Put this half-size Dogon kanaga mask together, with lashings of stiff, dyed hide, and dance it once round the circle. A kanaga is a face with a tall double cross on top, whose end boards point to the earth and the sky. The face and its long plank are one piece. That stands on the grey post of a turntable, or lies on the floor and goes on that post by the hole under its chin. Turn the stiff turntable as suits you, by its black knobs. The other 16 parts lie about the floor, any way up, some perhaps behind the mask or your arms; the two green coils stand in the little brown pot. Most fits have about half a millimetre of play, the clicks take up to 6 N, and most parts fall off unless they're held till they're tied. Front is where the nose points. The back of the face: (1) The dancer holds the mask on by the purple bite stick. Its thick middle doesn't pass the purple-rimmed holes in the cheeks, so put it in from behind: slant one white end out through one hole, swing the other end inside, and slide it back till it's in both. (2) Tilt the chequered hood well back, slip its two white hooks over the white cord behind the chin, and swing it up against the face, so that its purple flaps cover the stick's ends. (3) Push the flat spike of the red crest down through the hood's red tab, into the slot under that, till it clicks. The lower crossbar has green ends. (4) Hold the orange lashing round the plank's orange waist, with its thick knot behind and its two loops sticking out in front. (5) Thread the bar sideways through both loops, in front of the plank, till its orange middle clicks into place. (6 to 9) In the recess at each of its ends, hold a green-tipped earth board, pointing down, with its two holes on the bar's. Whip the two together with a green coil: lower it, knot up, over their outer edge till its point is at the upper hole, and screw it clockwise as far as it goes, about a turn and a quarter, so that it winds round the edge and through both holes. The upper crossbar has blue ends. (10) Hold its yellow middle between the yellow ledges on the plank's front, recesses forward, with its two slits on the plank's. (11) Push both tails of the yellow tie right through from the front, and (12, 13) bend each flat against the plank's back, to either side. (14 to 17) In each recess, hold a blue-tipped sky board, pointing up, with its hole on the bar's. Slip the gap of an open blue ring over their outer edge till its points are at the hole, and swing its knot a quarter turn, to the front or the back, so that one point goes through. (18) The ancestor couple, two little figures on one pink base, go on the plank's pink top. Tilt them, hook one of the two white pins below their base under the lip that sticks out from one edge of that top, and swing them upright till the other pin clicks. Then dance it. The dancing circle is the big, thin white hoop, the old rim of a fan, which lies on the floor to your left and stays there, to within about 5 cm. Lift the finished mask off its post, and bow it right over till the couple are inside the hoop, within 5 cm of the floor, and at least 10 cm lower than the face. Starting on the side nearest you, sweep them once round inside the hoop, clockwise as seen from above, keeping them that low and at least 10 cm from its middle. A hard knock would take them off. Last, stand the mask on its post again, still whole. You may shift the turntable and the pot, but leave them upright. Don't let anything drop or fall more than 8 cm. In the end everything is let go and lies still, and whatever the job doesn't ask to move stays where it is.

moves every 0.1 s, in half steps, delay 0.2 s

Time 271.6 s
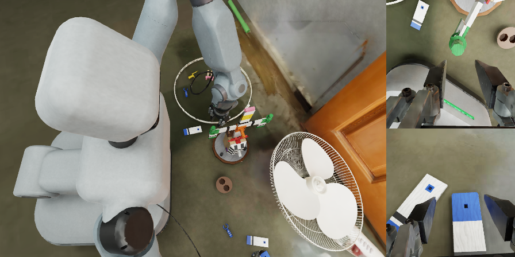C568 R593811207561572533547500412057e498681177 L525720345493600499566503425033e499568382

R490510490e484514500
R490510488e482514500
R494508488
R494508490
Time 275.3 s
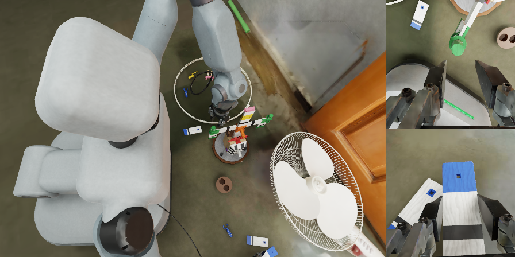C568 R595810208562572533547500412040e497682176 L525720345493600499566503425033e499568382

hold
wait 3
L502500494498500500500e500504506
L508504478494502500500e510514516
L517508454490504498500e524528526
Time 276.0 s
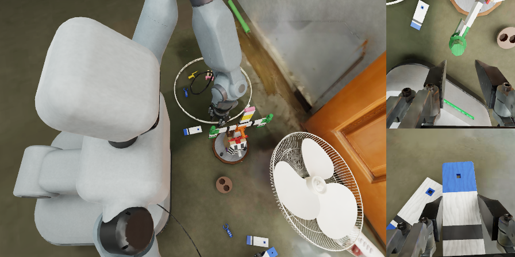C568 R595810208562572533547500412040e497681176 L525720345493600498566503425033e499568382

L527510432484504498500e537546537
L534508411478506498500e543562549
L544504397474502498500e547578559
L554496389470498499500e545592565
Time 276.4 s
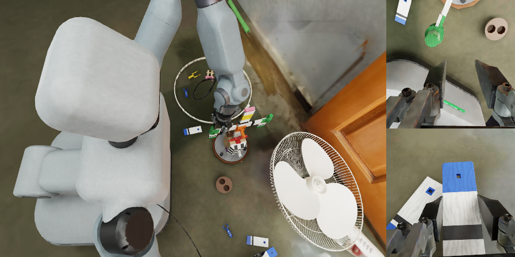C568 R594810208561572533547500412040e497681176 L528721335494599490564496423033e503575389

L566486391466492497500e537604569
L580476401464486495500e525614572
L593468418466478495500e513620572
L607462446466470497500e499622568
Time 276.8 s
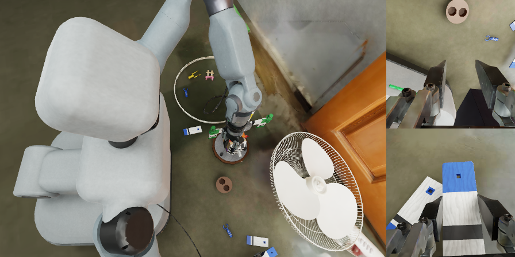C568 R594810208561572533547500412040e497681176 L540719313497595468566478428033e511594402

L618460480468464497500e481620566
L626464520474458496500e467614563
L623470554476456498500e455604555
L618480588480454500500e445592549
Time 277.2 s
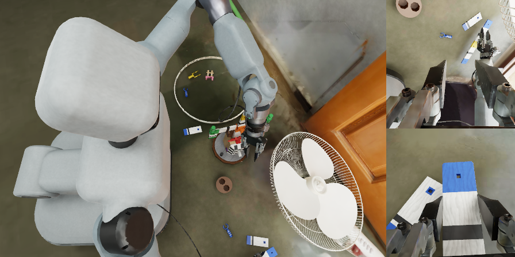C568 R594810208561572533547500412040e497681176 L561711305510585448578461451033e509618416

L608492616486452502500e439578543
L592498630490454502500e437562535
L572504635494456502500e439548529
L554508629496462504500e444536523
